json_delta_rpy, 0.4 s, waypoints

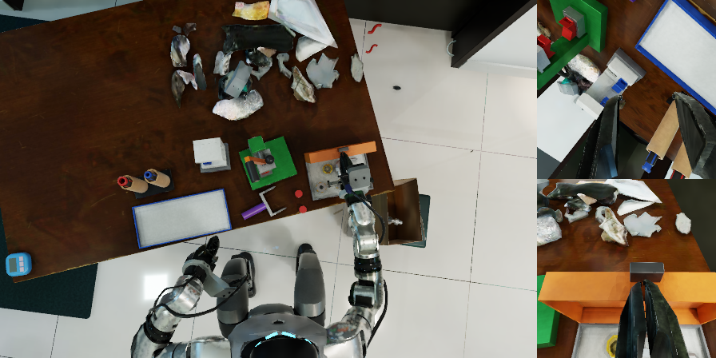R 418 -196 132, 96 14 -26, 14 -99 -2, 0. L 217 149 154, 60 -22 -77, -45 69 -56, 38. Camera 261 5 1189, 10 -1 -99, -5 -100 0

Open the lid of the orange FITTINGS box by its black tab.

{"right": {"position": {"x": 7.6, "y": 0.9, "z": 4.0}, "rotation": {"roll": -0.3, "pitch": -0.5, "yaw": 0.3}}, "left": {"position": {"x": 0.0, "y": 0.0, "z": 0.1}, "rotation": {"roll": -0.1, "pitch": 0.3, "yaw": -0.1}, "grip": 0.49}}
